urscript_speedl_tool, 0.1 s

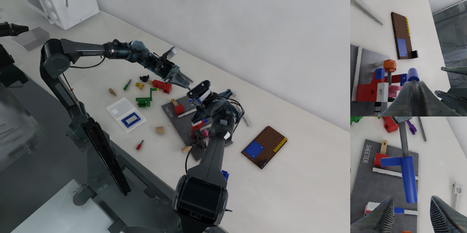R 110 654 529, -13 69 72, 79 -37 49, 38. L 38 643 617, 83 49 -26, 31 -80 -51, 8. Camera 907, 0 81 58, 100 0 0

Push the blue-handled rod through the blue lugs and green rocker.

speedl(in_tool([-0.005, 0.014, -0.010, 0.03, 0.04, 0.73]), a=5) # right
rq_move(154) # right
speedl(in_tool([0.031, 0.006, 0.031, -0.18, -0.07, -0.45]), a=5) # left
rq_move(255) # left
